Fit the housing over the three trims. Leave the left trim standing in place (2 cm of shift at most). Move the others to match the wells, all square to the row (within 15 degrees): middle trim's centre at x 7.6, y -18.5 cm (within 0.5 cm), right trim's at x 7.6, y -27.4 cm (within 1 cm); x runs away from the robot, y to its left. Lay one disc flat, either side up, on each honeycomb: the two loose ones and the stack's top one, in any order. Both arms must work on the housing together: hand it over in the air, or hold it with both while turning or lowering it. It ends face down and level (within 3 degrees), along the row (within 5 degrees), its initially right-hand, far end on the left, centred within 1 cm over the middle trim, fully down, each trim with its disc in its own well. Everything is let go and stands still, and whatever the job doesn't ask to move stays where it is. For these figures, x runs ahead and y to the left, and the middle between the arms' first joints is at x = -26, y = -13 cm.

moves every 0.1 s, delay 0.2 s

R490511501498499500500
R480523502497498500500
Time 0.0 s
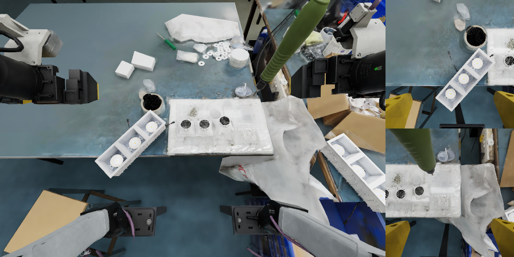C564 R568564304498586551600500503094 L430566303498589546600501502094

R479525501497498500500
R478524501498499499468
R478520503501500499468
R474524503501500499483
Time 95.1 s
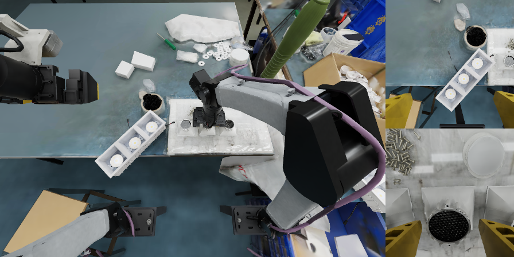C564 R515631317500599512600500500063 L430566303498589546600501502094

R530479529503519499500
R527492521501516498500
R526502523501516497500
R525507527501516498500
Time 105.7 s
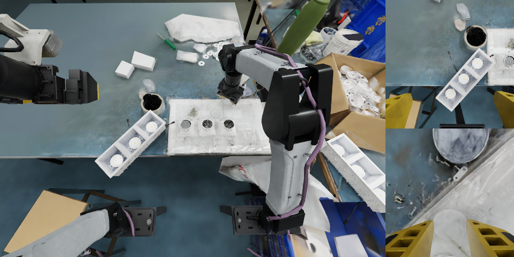C564 R539634349513598513578498437037 L430566303498589546600501502094

R474459474504487502500
R475463471504486502500
R472464464503484502500
R476465472504487503500
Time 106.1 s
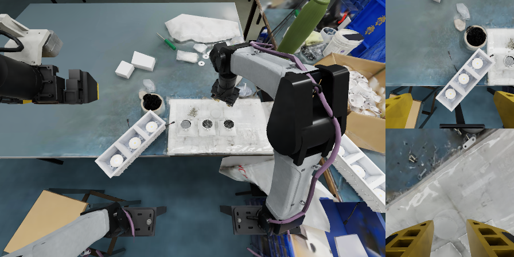C564 R532628340512598515586497449037 L430566303498589546600501502094

R472467473505489504500
R472474470505491504500
R470479464504492503500
R473478472505494504500
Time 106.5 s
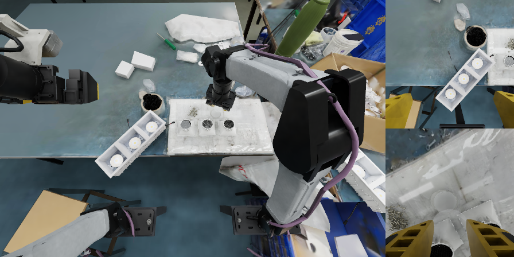C564 R525624330510598515592496461037 L430566303498589546600501502094

R477481479506497505500
R483486485506500505500
R485490485506501505500
R485490487506502505500
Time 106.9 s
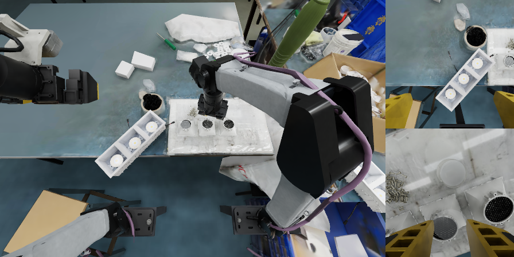C564 R518625322510598514594495467037 L430566303498589546600501502094

R484486489507501505500
R487484495507501505500
R491484499507501505500
R494486500507501504500
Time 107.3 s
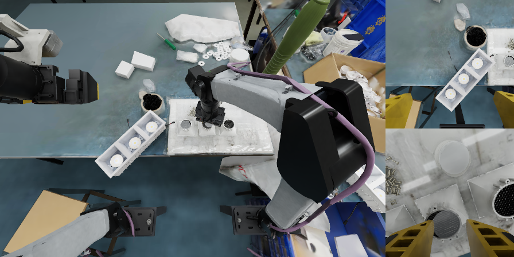C564 R516629318510599513594495467037 L430566303498589546600501502094

R495486499506501504500
R495487499506501504500
R495488499505501504500
R495489498505501503500
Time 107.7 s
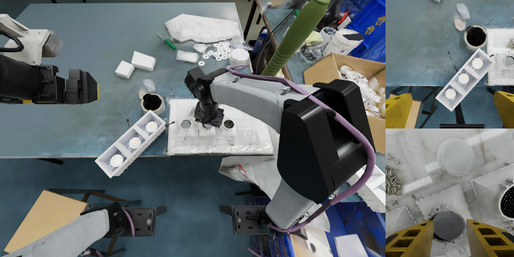C564 R515630318509598515594496466037 L430566303498589546600501502094

R495489498505500503500
R496489498504500503500
R496489498504500503500
R496488498504500503500
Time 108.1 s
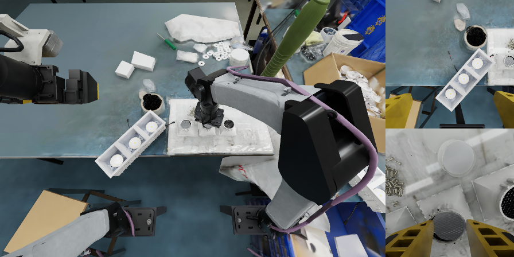C564 R515630318509598516594497466037 L430566303498589546600501502094

R496489497504500503500
R496489497503500503500
R496488497503500502500
R496488497503500502500
R496488497503500502500
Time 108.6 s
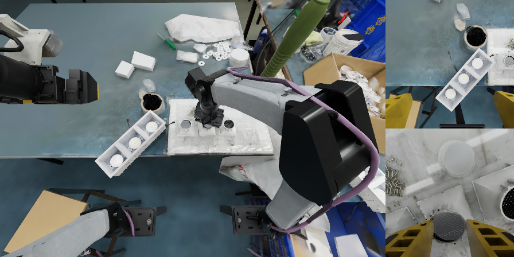C564 R515630318508598516594498466037 L430566303498589546600501502094

R496488497503500502500
R496488497503500502500
R496488497503500502500
R496489497503500502500
R496489498503500502500
R498490500503500502500
R499492501502500502500
R499493501
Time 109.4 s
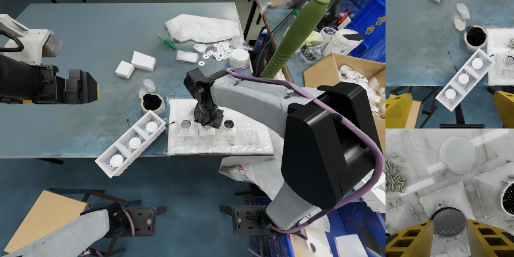C564 R514629317508598517594498466037 L430566303498589546600501502094

R499492502
R499492502
R499492502
R499492502
R499492502
R499492502
R499493502
R499494501
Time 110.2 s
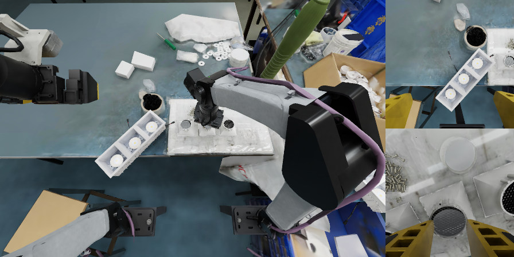C564 R514629317508598518594499466037 L430566303498589546600501502094

R499497501
hold
hold
hold
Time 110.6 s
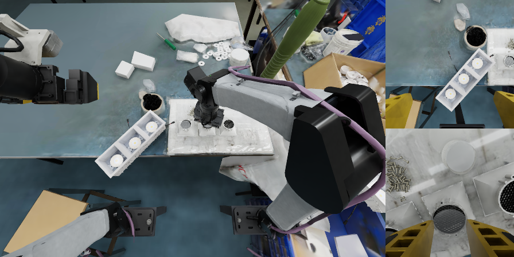C564 R514628317507598519594500466037 L430566303498589546600501502094

R499501501
R499503501
R499503501
R499503501
R499503501500500500514
R499503501500500500511
R500503500500500500506
R500503500
R500503500
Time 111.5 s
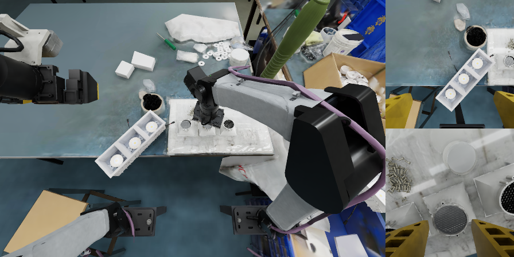C564 R514628318506598520594501466048 L430566303498589546600501502094

R501503499
R503490502
R505476504499498499500
R510477516499491498500
R515482526499484497500
R522500530498480495506
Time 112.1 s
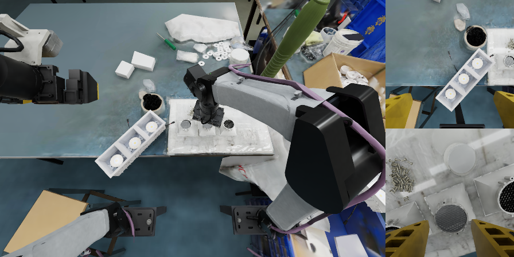C564 R514625319506598520595500467048 L430566303498589546600501502094

R522515527497478493506
R516525520495480493500
R510528516495482495500
R506523517497485497500
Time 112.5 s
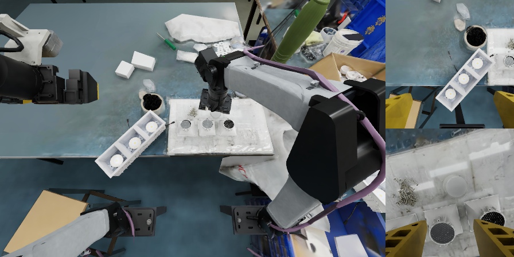C564 R521621327506597522598498481053 L430566303498589546600501502094

R504519518499488498500
R503518517500490498500
R501516514500493499500
R500515511500495499500
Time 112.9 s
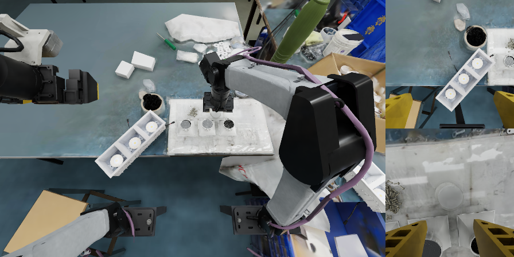C564 R524627330507598520600494494053 L430566303498589546600501502094

R500516508499497500500
R500517506
R500519504
R500521502
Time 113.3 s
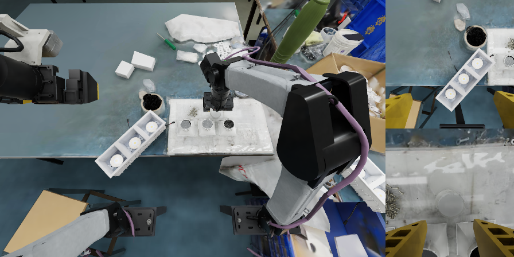C564 R524628333506597521600494499053 L430566303498589546600501502094

R500521501
R501520499497499499500
R502519498497499499500
R502517498496499499500
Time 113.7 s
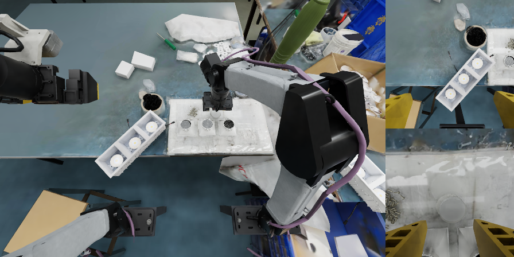C564 R524629334506597523600494499053 L430566303498589546600501502094

R502516498496500499500
R501515499497500499500
R501515499497500499500
R501515499497500499500
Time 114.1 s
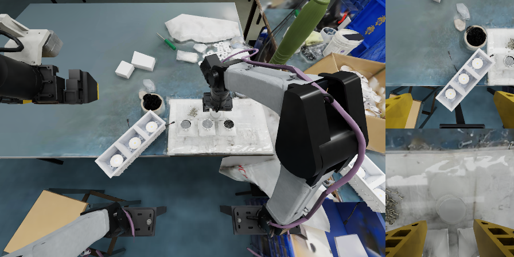C564 R524630334506597523600494499053 L430566303498589546600501502094

R502515499497500499500
R502515498497500499500
R502514498497500499500
R502511498497500499500
R501510498
R501511498
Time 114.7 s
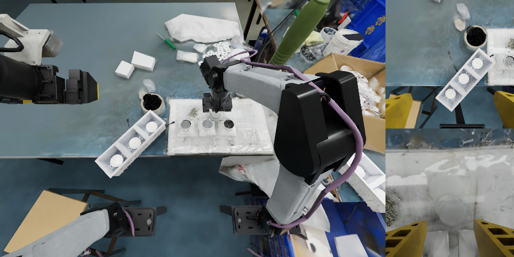C564 R524632334506597522600494499053 L430566303498589546600501502094

R502510499
R502510499
R501509499
R501509499
R501509499
R501509499
R501509499
R501507499
R501503500
hold
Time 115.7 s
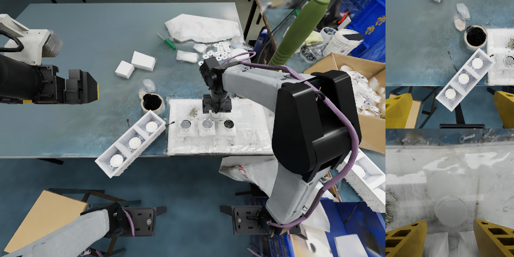C564 R524634333507598520600493500053 L430566303498589546600501502094

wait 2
R501504501
R502507501
R502510502
R502512501
R502514499
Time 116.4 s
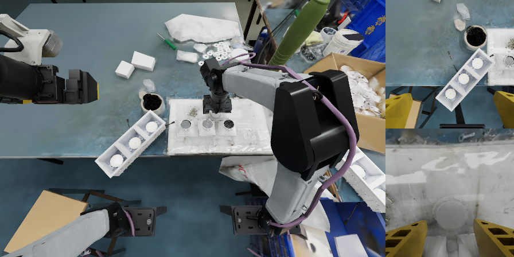C564 R524634334507598520600493499053 L430566303498589546600501502094

R502512498
R501512498
R500511498
R500510498
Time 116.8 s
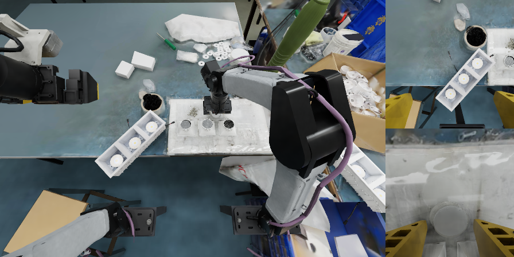C564 R525637335507598520600493499053 L430566303498589546600501502094

R500508497
R500506497
R501505497
R501505497
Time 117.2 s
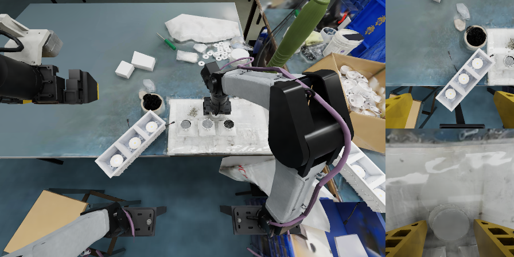C564 R525638335507598520600493499053 L430566303498589546600501502094

R501505497
R501505497
R501504497
R501504497
R501504497499500500479
R501505497499500500479
R501504497499500499489
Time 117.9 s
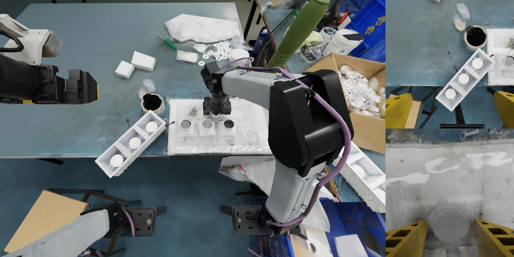C564 R525638335506598521600494500049 L430566303498589546600501502094

R502504495
R502504495
R502504495
R502504495498500499506
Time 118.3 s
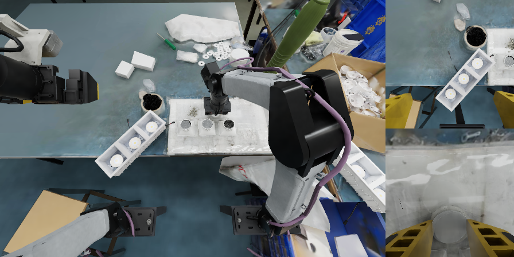C564 R524639335506598521600494500037 L430566303498589546600501502094

R502504495
R502504495
R502504495
R502504495
R502504495
R502504496
R502503496
R502499495 L506513497500506501491
R502495495 L512527493499512501491
R502495495 L511525493500511501495
R502490497 L514524495502514501488
R502485497 L516524498504517502488
R502482497 L517528497503518501494
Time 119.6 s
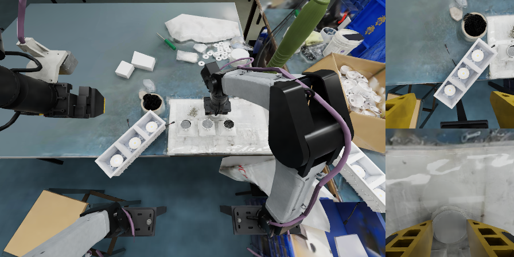C564 R524639335506598521600494500037 L432574300501590543600501496083

R501471498 L518530496503519501488
R500459501 L518531498503520501488
R499454505503500501500 L518529498503519501494
R503450499505500501500 L518530497503520501489
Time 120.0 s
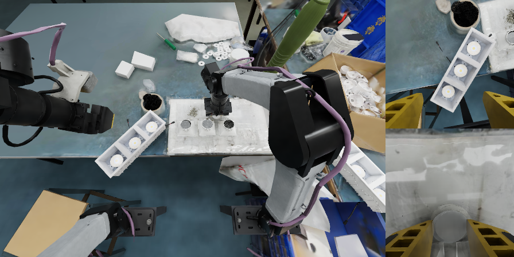C564 R525638333508598516600492500037 L436585297507591541598502480066

R508448490505500502500 L519531497504520501489
R511449487505500501500 L518529496504519501493
R517461478505500501500 L518529496504519501488
R521475470503500501500 L518529497504519501488
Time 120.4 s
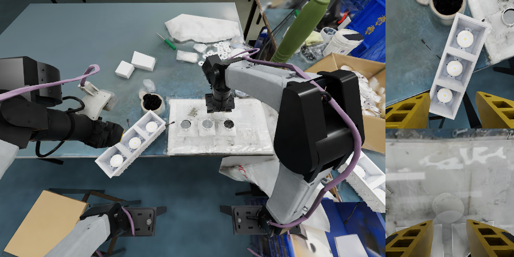C564 R526629331507598517600492500037 L441597294513592538593502463052

R523484466 L518530497503519501494
R514484482504500501500 L513519499503514500500
R507486494506499502500 L512515500504512500490
R502490500507499502500 L511514501504511500490
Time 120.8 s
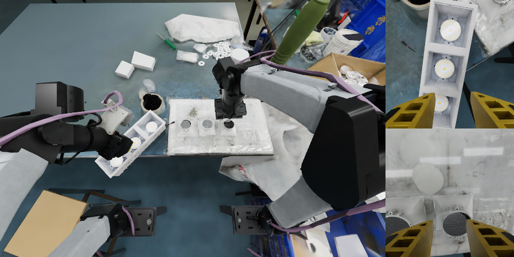C564 R534625320509599514600491499037 L445607291518592535586503448040

R502494499506499502500 L513517498503512499495
R502492501506499502500 L511516497502511499500
R501489504507500503500 L510512498502509499500
R499486507508500503500 L508507499502507499500
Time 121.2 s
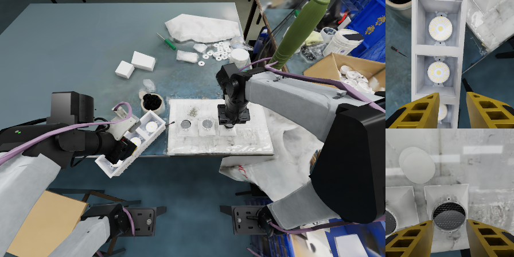C564 R536628316509599513600491500037 L448613290520592534580505441031

R498487507508500503500 L507506500502506499500
R497488508507500503500 L506506500501504498500
R497490508507500503500 L506508499501504498500
R497491508506499502500 L506509498500503498500
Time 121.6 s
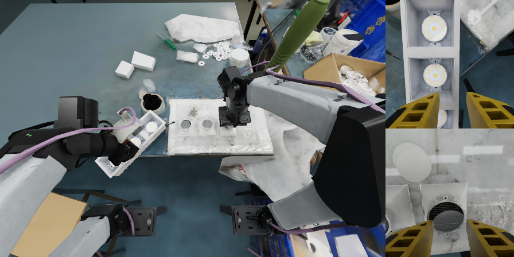C564 R537629316509599514600491500037 L449615290521592534577506436031

R497493508506499502500 L506511498500503498500
R497492508506500502500 L506508499500503498500
R497491507506500502500 L505506499500503498500
R497491507505500502500 L505503500500503498500
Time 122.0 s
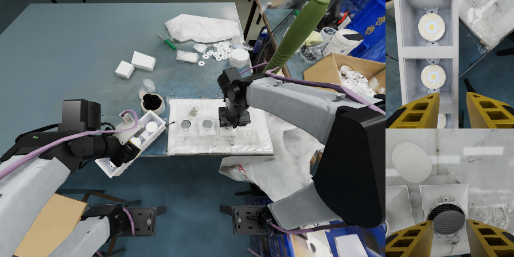C564 R537630316509598515600491500037 L449618290521591534577506436031

R497491507505500502500 L505503499
R497491507505500502500 L505503498
R497491507505500502500 L505503497
R497491507505500502500 L505503497
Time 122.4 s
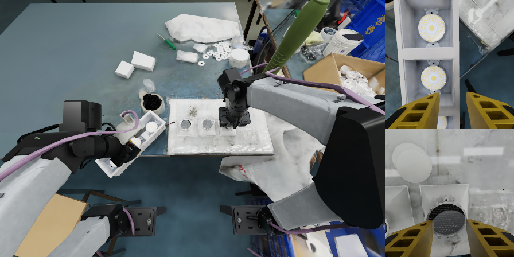C564 R537630316508598516600491500037 L449618290522591535576507435031

R497491507505500502500 L505503497
R497491507505500502500 L505503497
R498492507505500502500 L505503497
R498492505504500502500 L504503498
R499492503 L503502498
R499493502 L502501499
